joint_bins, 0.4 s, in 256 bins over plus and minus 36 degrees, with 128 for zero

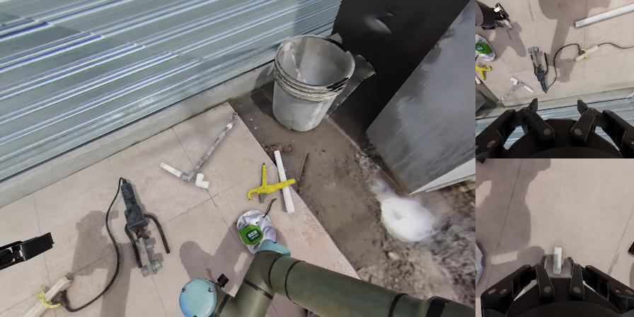R joints 131 -90 140 -140 -90 13, 179 54 30, 0 1 -100, -49 87 1, 50. L joints 71 -127 113 -103 -82 -16, 370 337 413, 46 1 -89, 0 100 1, 88. Camera 162 -28 899, 46 -16 -87, -33 -95 0

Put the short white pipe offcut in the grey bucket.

128 132 130 123 128 127 30 128 128 128 128 128 128 255
